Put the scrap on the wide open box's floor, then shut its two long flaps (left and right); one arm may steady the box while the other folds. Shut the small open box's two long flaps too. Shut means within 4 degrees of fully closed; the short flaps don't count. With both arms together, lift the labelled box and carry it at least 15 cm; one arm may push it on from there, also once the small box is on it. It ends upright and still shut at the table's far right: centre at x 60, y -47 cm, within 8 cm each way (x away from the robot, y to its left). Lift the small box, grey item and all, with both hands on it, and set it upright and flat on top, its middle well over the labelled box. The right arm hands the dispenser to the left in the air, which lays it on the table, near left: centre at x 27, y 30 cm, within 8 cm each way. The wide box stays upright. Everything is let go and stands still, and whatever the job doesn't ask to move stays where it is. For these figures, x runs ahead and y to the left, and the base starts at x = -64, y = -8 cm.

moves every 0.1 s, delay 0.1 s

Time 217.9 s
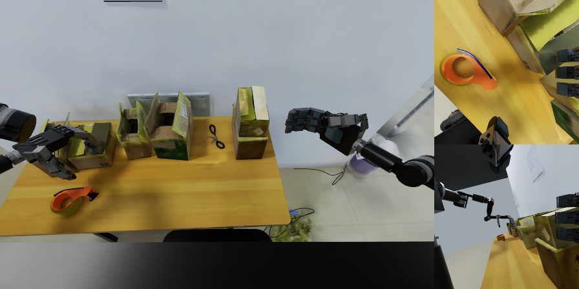C554 R579630366410478463539421453114e674609266 L370669347515593466490536593114e366580331 E500554

L504496494e509507502
L504498493
L505497490
L506496488
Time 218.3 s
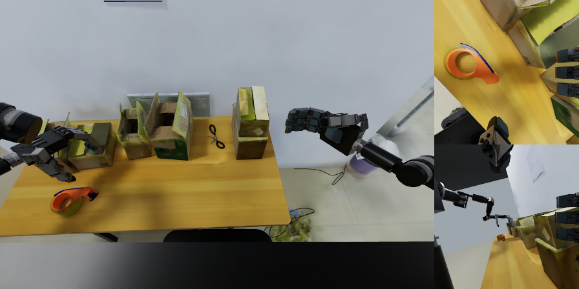C554 R579630366410478463539421453114e674609266 L372667344516593466490535593114e369581332 E500554

L506496488
L505497491
L505497491
L505497490
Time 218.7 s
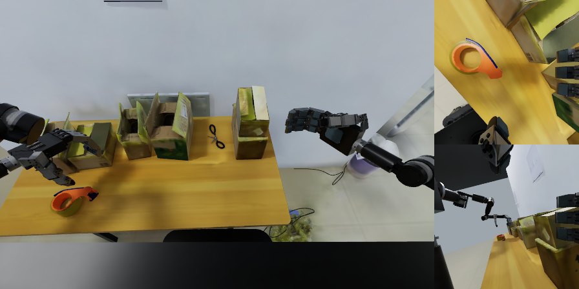C554 R579630366410478463539421453114e674609266 L374665339515593466490535593114e370582332 E500554

L505497490
L505497491
L504497492
L504497493
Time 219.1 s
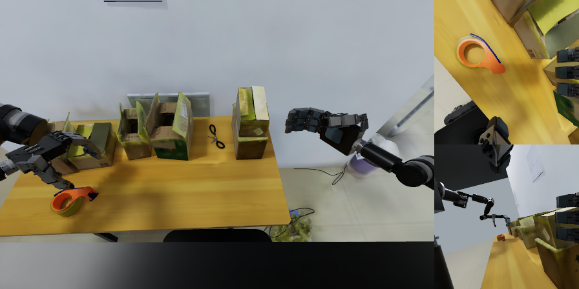C554 R579630366410478463539421453114e674609266 L376664335515593466490535593114e370583332 E500554

L503498495e494496499
L503499496e493495499
L502498496
L502499495
